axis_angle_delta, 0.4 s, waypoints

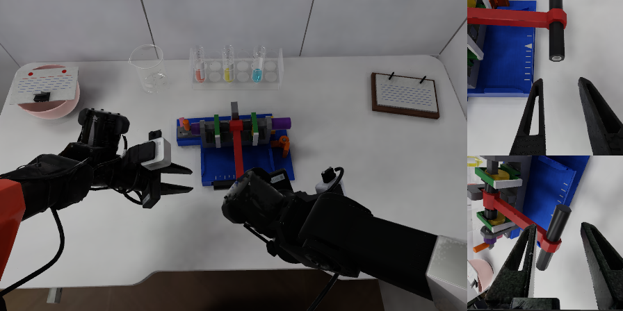R 287 -60 140, 67 1 -75, -70 -35 -63, 36. L 308 104 125, 7 -87 -48, -100 -8 0, 28. Camera 68 17 696, 46 -1 -89, -1 -100 0

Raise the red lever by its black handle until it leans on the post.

right position: 0.7 1.7 -2.4; rotation: 0.76 -0.11 -0.64 18.9; gripper: 3.6
left rotation: 0.02 0.97 0.25 0.1; gripper: 2.7
